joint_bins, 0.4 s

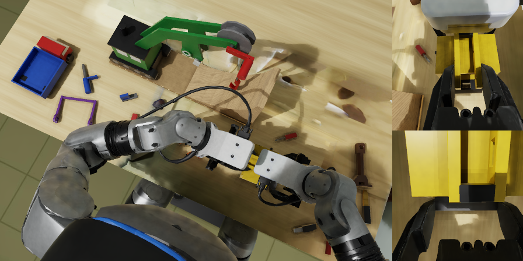R joints -28 -61 47 -17 4 31 55, 227 -147 36, 8 34 -94, 100 3 9, 68. L joints -30 30 -45 -23 -15 44 -39, 218 -70 90, 10 -83 -55, -99 -5 -9, 28. Camera 107 -5 712, 19 9 -98, 43 -90 0

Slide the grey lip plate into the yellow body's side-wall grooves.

126 129 129 129 128 130 129 175 128 128 127 126 129 133 130 52
